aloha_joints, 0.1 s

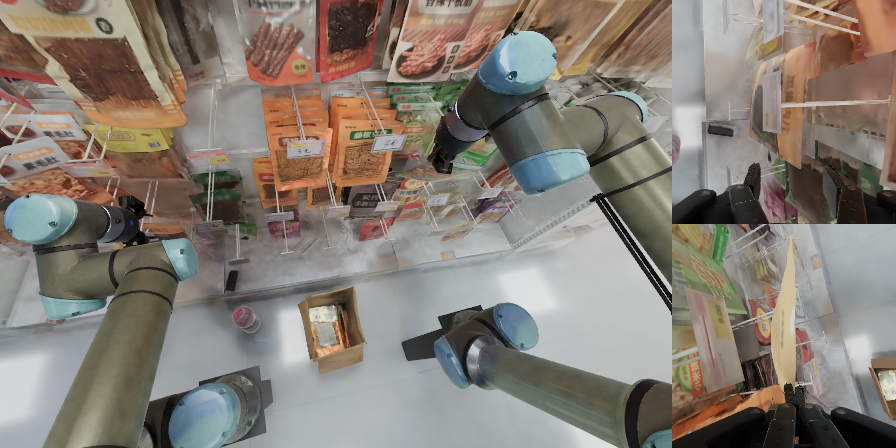R joints 102 -110 97 -95 -105 -59, 388 -218 862, 33 -20 -92, -87 30 -38, 1. L joints 90 -104 128 -141 -92 94, 459 496 653, 45 -3 -89, 89 -6 45, 54. Camera 24 160 1314, 45 -20 -87, -25 -96 9
[1.577, -1.820, 2.241, -2.463, -1.613, 1.649, 0.62, 1.788, -1.915, 1.701, -1.665, -1.838, -1.032, 0.01]

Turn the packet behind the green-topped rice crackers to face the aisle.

[1.577, -1.820, 2.241, -2.463, -1.613, 1.649, 0.62, 1.803, -1.913, 1.741, -1.746, -1.859, -1.151, 0.00]
